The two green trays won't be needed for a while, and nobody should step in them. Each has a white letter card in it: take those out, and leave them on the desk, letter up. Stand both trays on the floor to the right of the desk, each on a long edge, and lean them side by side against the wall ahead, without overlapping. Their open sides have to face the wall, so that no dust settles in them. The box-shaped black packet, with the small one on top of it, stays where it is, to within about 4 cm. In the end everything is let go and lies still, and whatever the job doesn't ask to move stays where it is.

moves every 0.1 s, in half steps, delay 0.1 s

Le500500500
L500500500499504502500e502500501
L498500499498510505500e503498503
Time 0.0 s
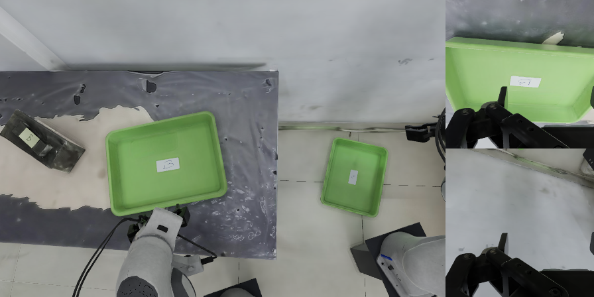C573 R612723323486590542404498472088e640675177 L438717267484587546404498471088e497676129

L499500497494518508500e505496504
L497500497493526512500e506494507
L495500496489532515500e509492510
L496498494488538517500e510490511
L495496491486542518500e513488515
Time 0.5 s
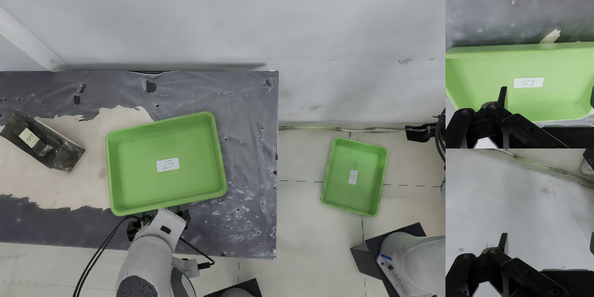C573 R612723323486590542404498472088e640675177 L438717267484587546402491484088e497676129

L497494492485546520500e516488518
L497492492484552521500e517486521
L499492493483556523500e518484523
L499492493481558522500e518482523
L499492493481560522500e517480525
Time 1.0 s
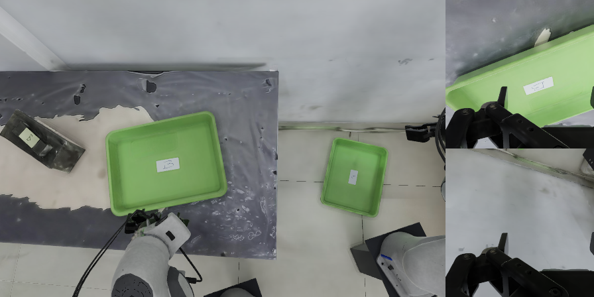C573 R612723323486590542404498472088e640675177 L437717266485589544404477515088e498675130

L499492493481562522500e517480527
L500492496481564522500e517480527
L500494496481566522500e517480527
L502494495483566523500e517480527
L502494495484564521500e517482527
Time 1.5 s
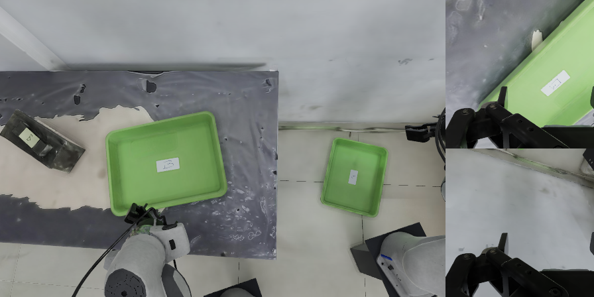C573 R612723323486590542404498472088e640675177 L436717265488591541422466553088e500673133

L504492495485562520500e517482527
L505492493486560518500e515482526
L504492495486558518500e513482525
L504492495486556516500e513482525
L504492495487552514500e511484525
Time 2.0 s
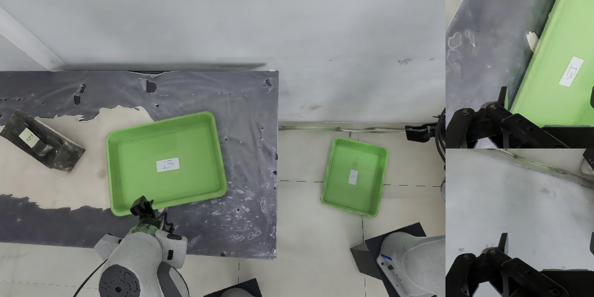C573 R612723323486590542404498472088e640675177 L437716265490592538452462579088e502671136

L506494496489546510500e511484525
L504494495490540509500e510486522
L504494495490534507500e509488519
L503494497493526506500e510488517
L503492497494518504500e509490515
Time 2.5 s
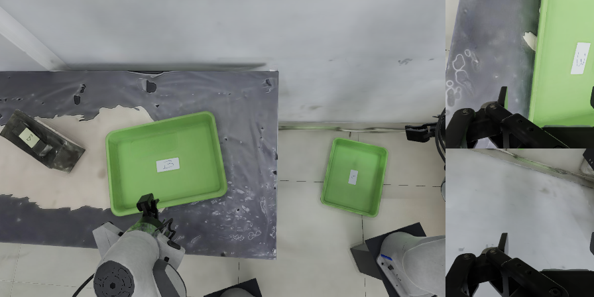C573 R612723323486590542404498472088e640675177 L437716264493593536477464590088e503670138

L503494497495512502500e507492514
L503494497496508500500
L503494497496504498500
L503494497
L503494497
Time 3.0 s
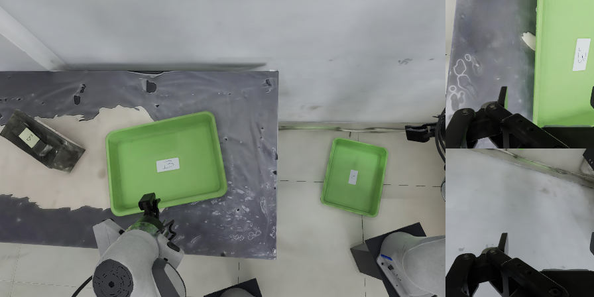C573 R612723323486590542404498472088e640675177 L437716264494593535483464592088e503670138

L501494498
L501496498
hold
hold
R501502503e497498501
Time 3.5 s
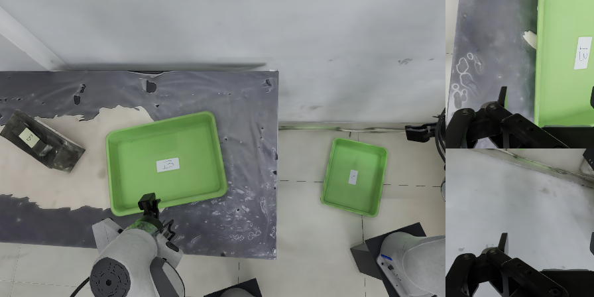C573 R612723323486590542404498472088e640675177 L438715264494594534484466592088e504669140

R505504509e492490508
R510510517497502497500e484478517
R519516530495504496500e471464531
R530524546494506493500e457446547
R541530562493506490500e443430565
R550538575491506490500e432418586
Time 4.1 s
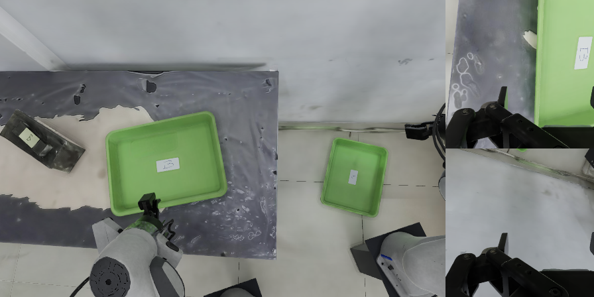C573 R613725325488590541403499474088e638671180 L438715264495594534484466592088e504669140

R559548585490506489500e426410607
R566560593485508489500e425404631
R576574599483508490500e430404653
R583588604483508490500e438410676
R593606607482506492500e450418697
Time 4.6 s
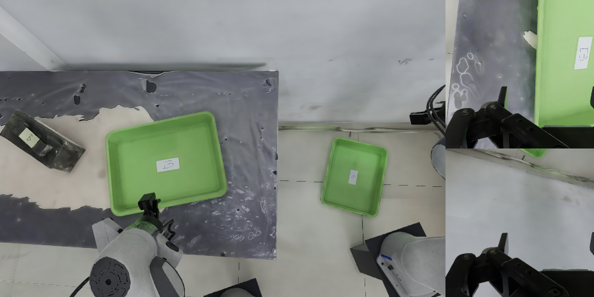C573 R624736337495593536402503479087e628659196 L438715264495594534484466592088e504669140

R601624603479506493500e465432712
R610642597477506497500e485448727
R616660588478508499500e507468737
R620678579479508504500e529490740
R622696565480508506500e554514740
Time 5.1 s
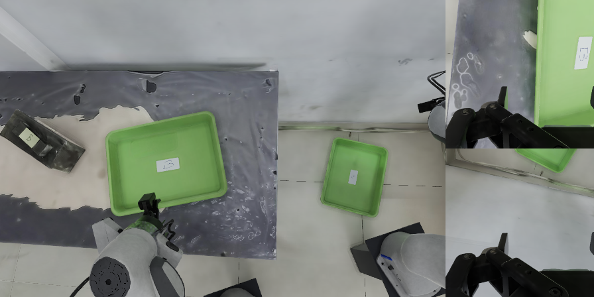C573 R643760349499597524401503484087e623649228 L438715264495594534484466592088e504669140

R621712549481508509500e578538734
R619724533482510512500e598562723
R614734515485512513500e619584706
R602740497486512516500e636606682
R588742480489514519500e649626658
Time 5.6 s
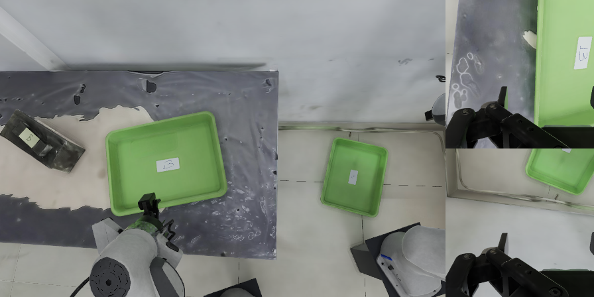C573 R664799350496599511400497491087e636656264 L438715264494594534484465592088e504669140

R572742466493516521500e654642631
R555738454495516522500e657656604
R538732444497518521500e656666578
R520724439499520522500e649674553
R505712434502522521500e640678529
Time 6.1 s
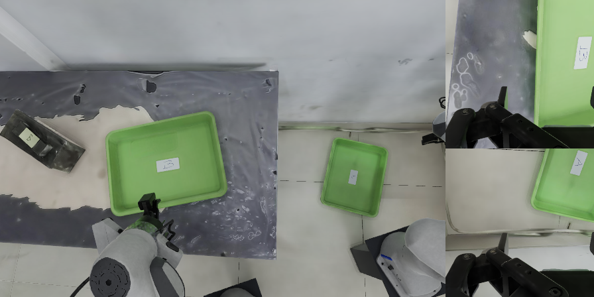C573 R676841337485599504401485502087e661679285 L438715264494594534484465592088e504669140

R490698434502522521500e628676508
R478682436503522519500e613672491
R468664440503522517500e597664477
R462646446504522515500e584654469
R457628453505522513500e569642463
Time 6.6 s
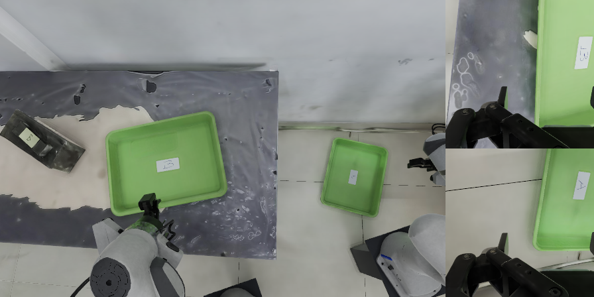C573 R671875319474596504405473516087e682707287 L438715264495594534484466592088e504669139

R458610462506520511500e555628461
R462592472505518509500e544610460
R469574482506514507500e533592464
R477556492505512504500e524572471
R487536501505508502500e517550477
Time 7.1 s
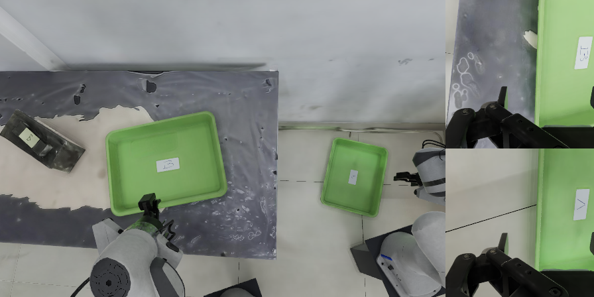C573 R662893308467594506409467526087e691727282 L438715264495594534484466592088e504669139

R498520510506504501500e512530483
R504510515507502499500
R509504515505502498500
R510502513
R509502510
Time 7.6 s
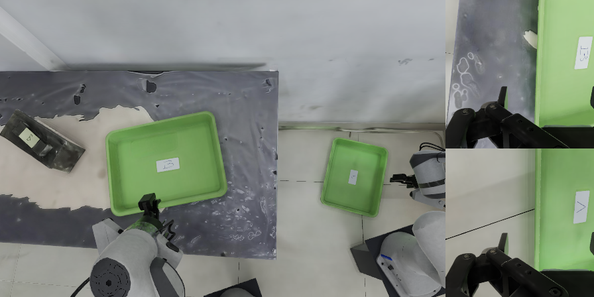C573 R660896308466594508410465527087e692732280 L438715264495594534484466592088e504669139

R509502510
R506502507
R505502504
hold
hold
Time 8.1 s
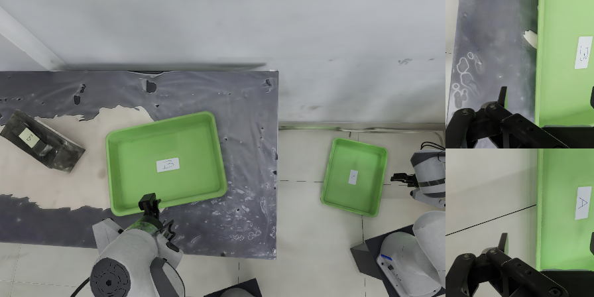C573 R661896309467594510410466527087e692732279 L438715264495594534484465592088e504669139

hold
hold
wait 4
R490522502 L498522510499500502495
R482544507 L496544518499500502495
R471570511500498500486 L492570529499500502487
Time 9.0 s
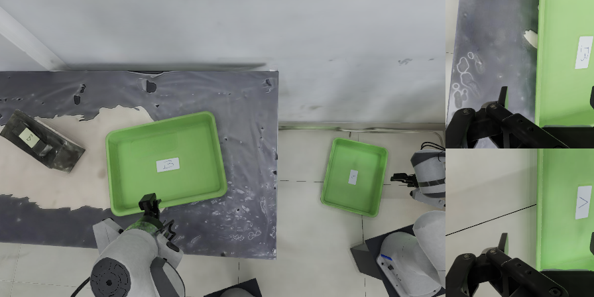C573 R661897309467594510410465528087e692734279 L438716264495594534484466592085e504669140

R465590515500498500486 L490588537499500502491
R462604516499496497489 L488596543500500500493
R471588516 L491576535
R476590516 L491576535
R478592514 L490576537
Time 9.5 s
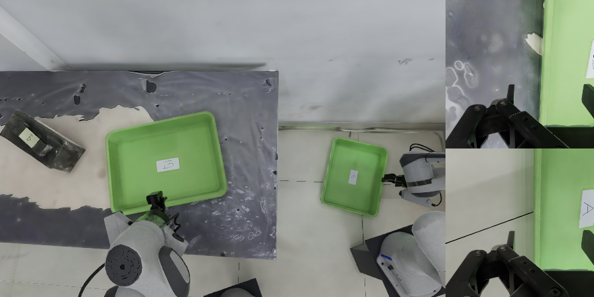C573 R654910311466593510411464527073e689746281 L437731269495594534484466592074e501666143

R478598514 L489584539
R483584508 L492570534
R487572505 L492558527
R491558505 L493544525
R498540504499498497460 L494526519499502502460
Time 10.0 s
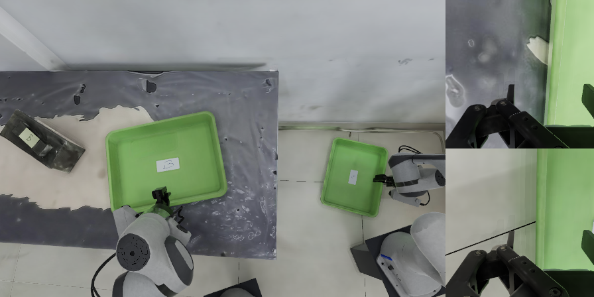C573 R650923313466594510410465527073e683759283 L436743273495594534483466592074e497661148

R503526503498496499460 L494516515499502502460
R504514502500496500460 L495506511501502503460
R504508502500496500460 L496502509501502503460
R503506499500496500460 L496500509501502503460
R501506498499496502460 L497500507501502503460
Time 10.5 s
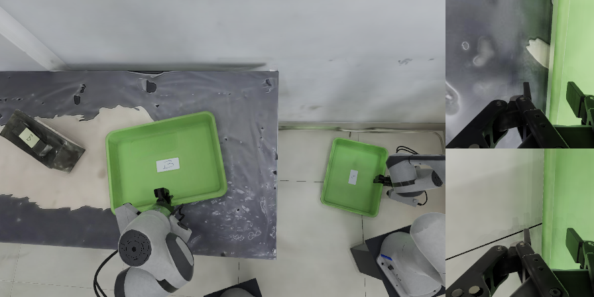C573 R650926314467594511410466528034e681762283 L436746275495594534483466593035e496659151

R499506497497496501467 L497502507502502501466
R497504497497498501476 L496502505500500500476
R496502498497498501485 L496502500500500500485
R496500500497500501491 L494502499500500500490
R496500498497500501491 L495502498500500500490
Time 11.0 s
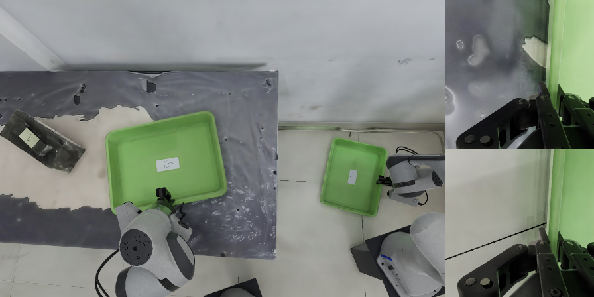C573 R650927314467594510410466526010e681763283 L436746276495594534484465592010e496659151

R496500498497500501491 L495502498500500500490
L495502498
L496502498
L496502498
hold
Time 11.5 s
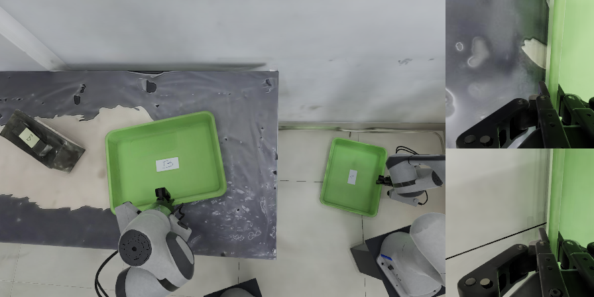C573 R650927314467594510410466526010e681762284 L436746276495594535484465592010e496659151

R498466499501500503491 L498484499
R498430499500500504491 L498466499504500502490
R499416497501500507491 L498460499
R499410497501502507491 L502454501
R499414497501502507491 L504452500
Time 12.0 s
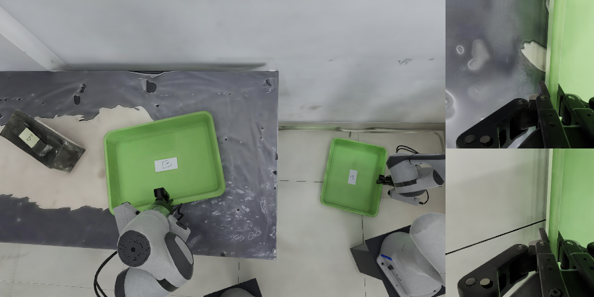C573 R650923314466594509410465525010e682759284 L434745276494593535483464592010e496659151

R497422497501504507491 L507452499504502502490
R493430495501504507491 L508456497
R491436496501504507491 L509458495504502500490
R493440497502504505491 L510460493
R494440499502504505491 L510460493
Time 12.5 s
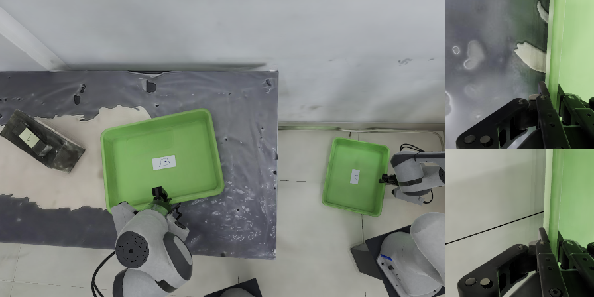C573 R650917314465593509410464525010e685753284 L434742276493593536484463591010e497659151

R494442499502504505491 L510460493
R496448500502504505491 L509462495
R496454498502504505491 L509464495
R496460498503504503491 L509468495
R496462498503504503491 L509470495
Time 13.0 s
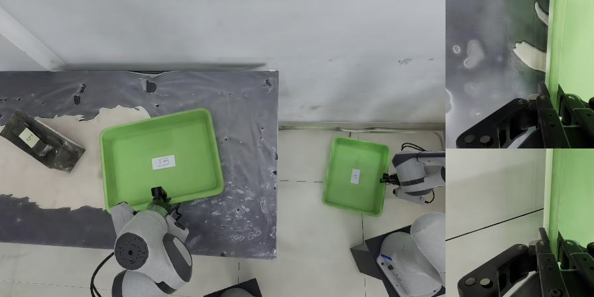C573 R650914314464593509410463524010e686750284 L434741276493593537484463591010e497660150

R496464500503504503491 L509470495
R497464501503504503491 L509470495
R497466501 L509472495
R499474497 L506480496
R496486494 L505490498
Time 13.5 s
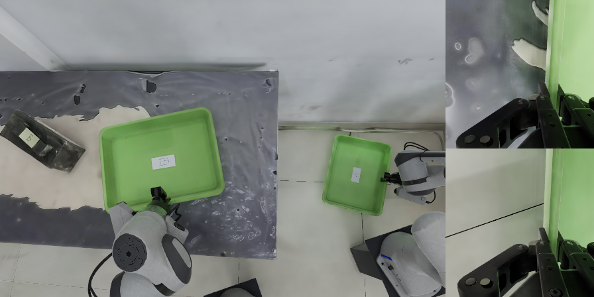C573 R650911314463592510411462526010e687748283 L435738276494593537484462591010e498661149

R496496494
R495504496 L502504501
R496508498 L501506503
R499508502 L501506503
R501508503 L503506503
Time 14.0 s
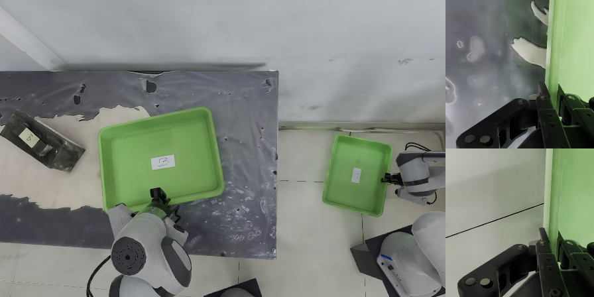C573 R649908313462592510412461526010e689746282 L435736275494592538484462591010e498662147

R501508503 L501506503
R501510503 L501506503
R501508503 L499506502
R501508503 L499504502
R500508504
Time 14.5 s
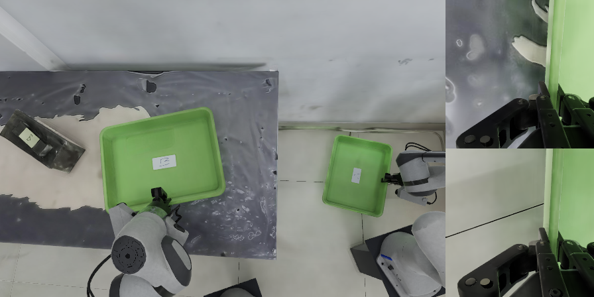C573 R649908313463592510411461526010e689746282 L435737275495593537484462591010e498661147

R500508504
R501508503
R501506503
hold
hold
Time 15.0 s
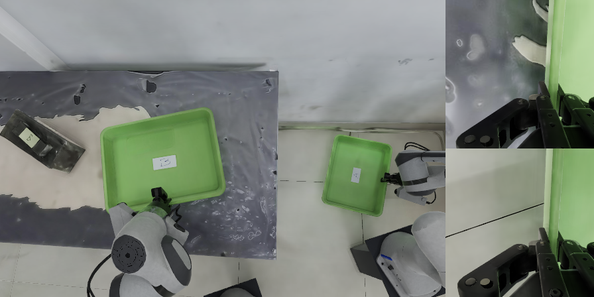C573 R649910314463592510411462526010e688747282 L436737275495593537484463591010e498661148

hold
hold
hold
hold
hold
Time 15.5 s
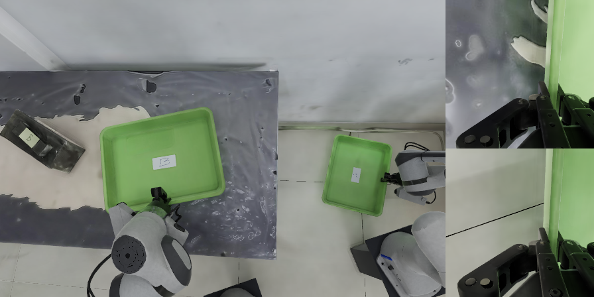C573 R650910314463592511411462526010e688747282 L435737276494592538484462591010e497661148

hold
R496480498497496501491 L500500511
R495464498497494503491 L497498521501500498490
R487434499494488504491 L496494540
R481406498492484503491 L495492555500502496490
R480404496491484505491 L495490555
R475390491489482504491 L494488563498502495490
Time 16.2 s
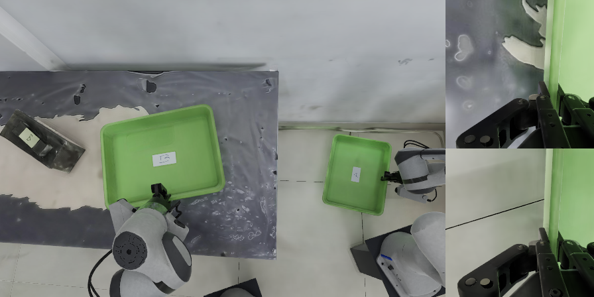C573 R648904316463593508410462521010e686741286 L435737280494592539485461591010e495659151

R471384487490482502491 L494486567499500493490
R472398483490486502491 L495486561499500493490
R469394482492484499491 L497486566496498494490
R463390484493482497491 L500486570496496494490
R467402485493484497491 L503488563496494494490
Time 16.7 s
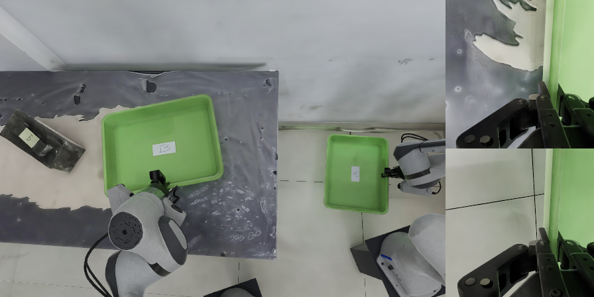C573 R644892316464593503408464513010e682728292 L434735288495592538485462591010e491655158

R465396491496482494491 L506488566495492496490
R463392495499478493491 L509488569493488495490
R468402493499482493491 L508490560495488496490
R467398494499478493491 L515488561493482497490
R467394494499472493491 L517490560492476499490
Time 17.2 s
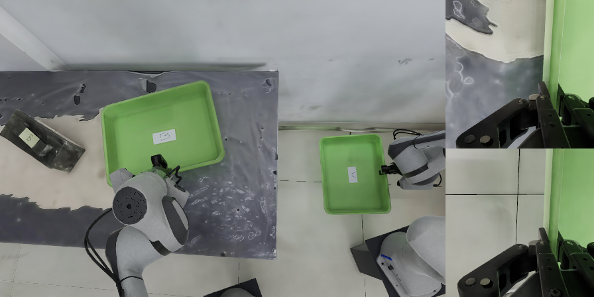C573 R638878318467594499406467499010e674713297 L436734298495593536479464591010e488651167

R472406494498476495491 L513490550492476499490
R470398498495474496491 L518490543491470500490
R471392500492476499491 L521490536490464502490
R478404499491480500491 L517490527492466503490
R483396503491484500491 L526490520492464503490
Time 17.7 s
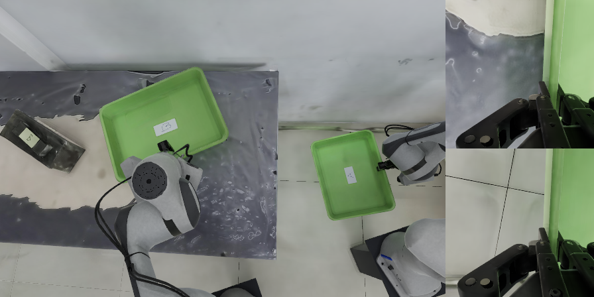C573 R631865320470595495406470483010e663699299 L442732306489594533463465586010e489650174

R485392504489488500491 L533490515491462500490
R489404500489492500491 L527492508491466500490
R491398500489496500491 L532492507491464500490
R490392502491498500491 L534492506491462500490
R492404499491500500491 L528494506491466500490
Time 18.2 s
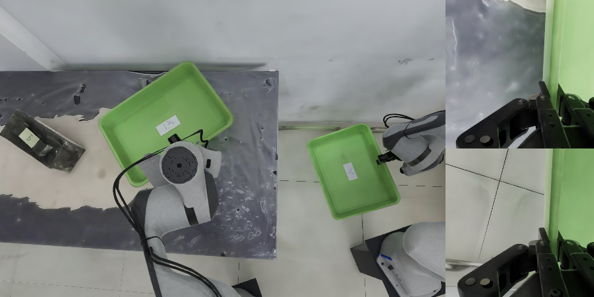C573 R627850325470595490408468475010e651683296 L451731310481594529444465575010e492650177

R494398499492502499491 L528494510493464501490
R492392499492504499491 L527494514493460501490
R493404495492504499491 L519496513493464501490
R493398495492506499491 L511498525491462500490
R492392494492508499491 L501500533491458500490
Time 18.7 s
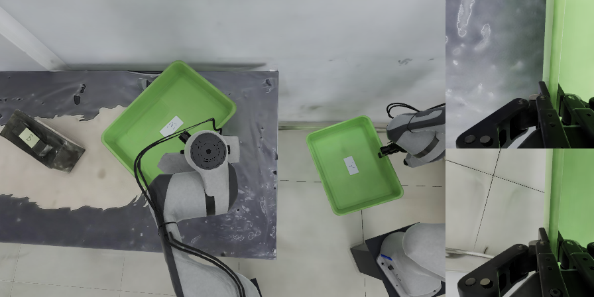C573 R625837329469594489409467475010e645672289 L458731312475593526431464563010e494650180

R493404490492510499491 L492500534491464500490
R491398491495510498491 L483506543492462499490
R487392490495512498491 L476510549492460499490
R486404487495512498491 L475510541492464499490
R484396486495514498491 L476516544492462499490
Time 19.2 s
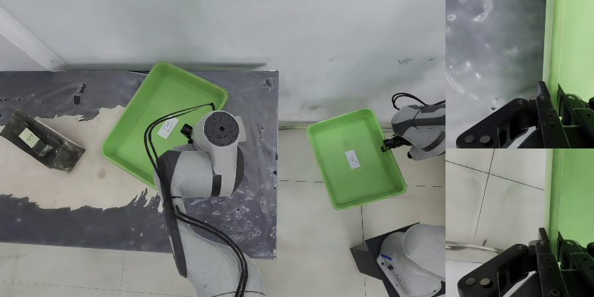C573 R623822331469594489408467480010e638662278 L458732320469593519418464544010e491649190

R485392485495514498491 L474522543494458499490
R486404483495514498491 L476520535494464499490
R486398483495514496491 L477526533494462499490
R482394481495516496491 L477532532495458502490
R483408479496514498491 L478526525495462502490
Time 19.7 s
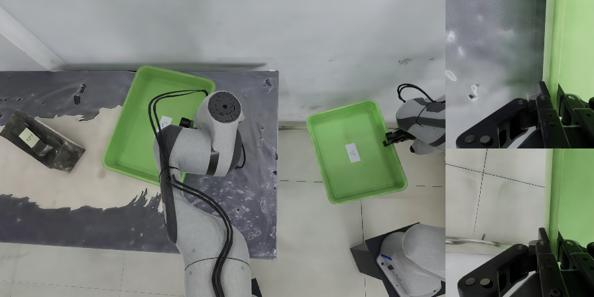C573 R621809333468594490407467485010e632655267 L456737326465593513411463526010e485649200

R481402479496516498491 L482530521495464502490
R480398476496518498491 L482532516495466502490
R483410475497516497491 L480524511493470501490
R480406476497516497491 L482522505493480501490
R476402474497518497491 L487520501494488499490
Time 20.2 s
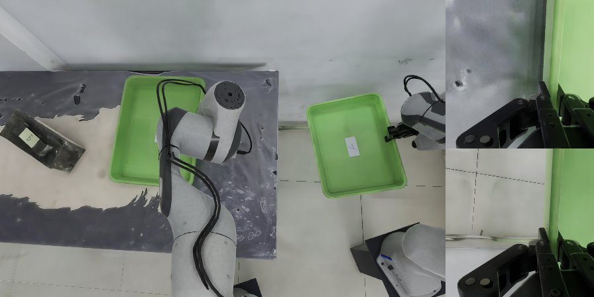C573 R617794333467594492406467491010e624650254 L455743330462592507408461509010e478651209

R478412475496518498491 L489518495492490499490
R474408475498518499491 L491514491492492499490
R469404476498518499491 L491510491492494499490
R463398475499518502491 L492506492492494499490
R473418477500514500491 L492504492494494499490
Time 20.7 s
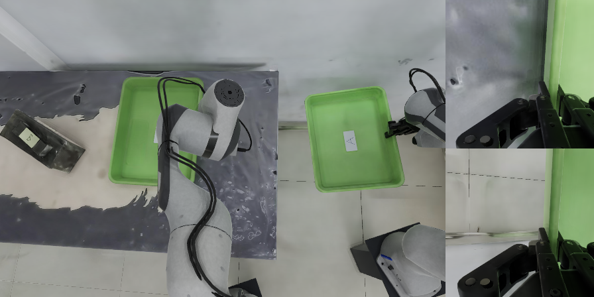C573 R612780332466594495406466498010e617649240 L454745331461592506408461507010e476652211

R468418477500514500491 L493502490494494499540
R466418478499514502491 L493502490494494499540
R457412479498514504491 L492502492494496499540
R467428481498512504491 L493500495494498499540
R463422486500510504491 L496502498496500498532
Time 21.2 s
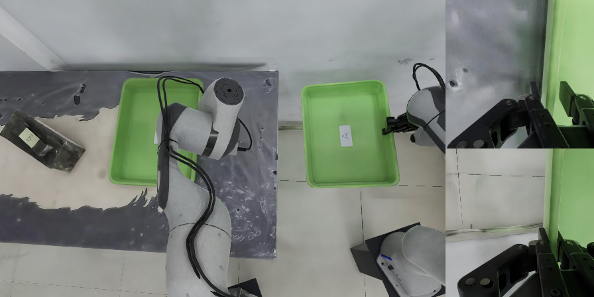C573 R605766331464593498407464502010e612649227 L454745330461592504408461505033e476652212

R457418488499510506491 L496502500498500499523
R448410490499510508491 L498502499500502500514
R458424490499510506491 L498500499500502500506
R456422491499508506491
R449422491499508506491
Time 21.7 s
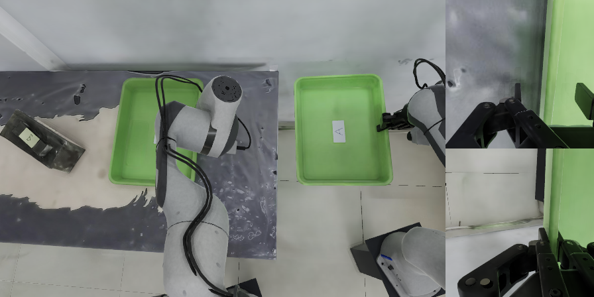C573 R597755330460592501408460503010e609651218 L453746330462592502408462505061e475652213

R440416491499508508491
R453430492498506505491
R448432490498506505491 L503488497
R441432489498506505491 L508476497
R430428491498504505491 L512464497
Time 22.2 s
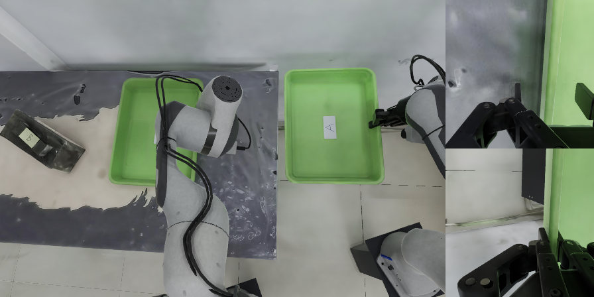C573 R586743330456590503411455503010e608653212 L454745330462592503408462506061e475652213

R447440492497504503491 L511468494
R440446493497504503491 L518452493
R432454492495506502491 L525438489500498496500
R418454492495506502491 L531424490499498493500
R435462493496506500491 L526436490498498495500
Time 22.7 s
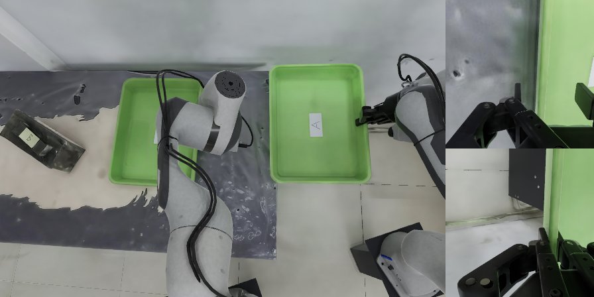C573 R575736330454589504411454502010e608654209 L455739331461592503408461506061e476652212

R432472492495504498491 L526432490498498490500
R428484495495506496491 L526430490498500486500
R417490496495506496491 L527422492498500479500
R434492501495508496491 L520436494498500484500
R431502502497508497491 L518436493498498484500
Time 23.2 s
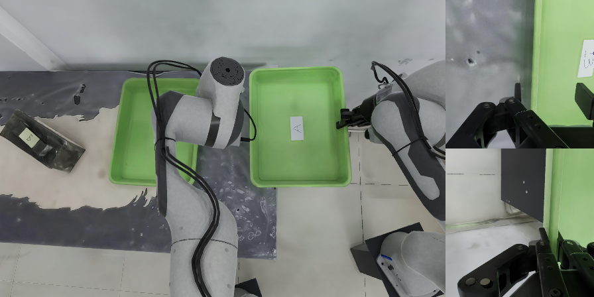C573 R560734327455589502411455501010e606655208 L459726330466594503406466506061e478651209

R428512505497508497491 L523438493497498481500
R417520505496508494491 L527432492498498479500
R434516506495508496491 L523446493499500482500
R432520505495508496491 L536450492499500482500
R430524504497510497491 L552456490498500479500
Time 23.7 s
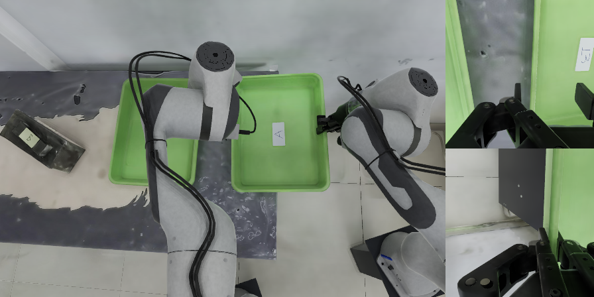C573 R547739325459591502409459501010e605654210 L462715330474597502404474506061e479651209

R440522506497510497491 L552464490497500481500
R450518504496508498491 L570474489497500481500
R461512505496508498491 L585484490499500482500
R474504510498508499491 L579492489498500484500
R476506509498508499491 L588498489498498484500
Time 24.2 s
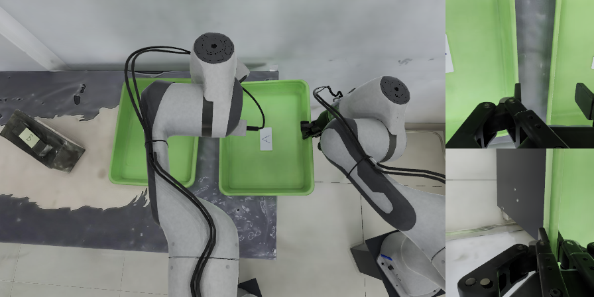C573 R538744323461592501408461502010e604654213 L472709329483599502402483507061e479651209

R476510509498508499491 L593500487498496484500
R478510506499508497491 L584502487499494487500
R484506506499508497491 L587502486499494487500
R490502507498508499491 L585502485499494487500
R494500508498506499491 L581502485498494486500
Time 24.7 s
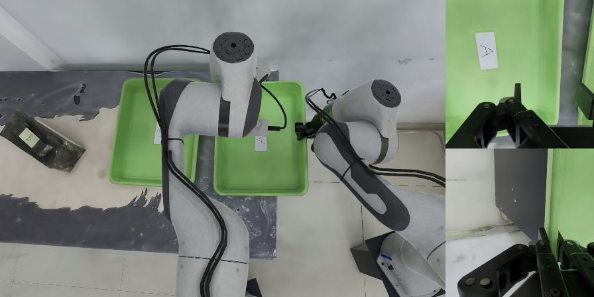C573 R535745323461592502408461503010e604653214 L486710328491600501401490508061e481651209

R496498509498506499491 L560502487498494490500
R496498509498506499491 L551502488498494490500
R498498510498506499491 L546502490500494491500
R499498508498506499491 L546502490500494491500
R499498508 L542502490499494493500
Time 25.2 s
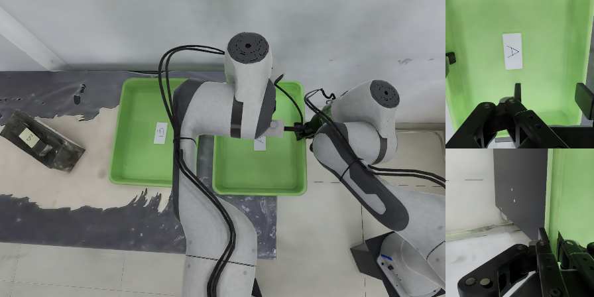C573 R534745323461592502408461504010e604653215 L496710327495600501400495508061e482651208

R501498507 L539502491499494493500
R502498505 L536504492499494493500
R505500504 L534504493499494493500
R505500502 L532504492499494493500
R506500501 L531504494499494493500
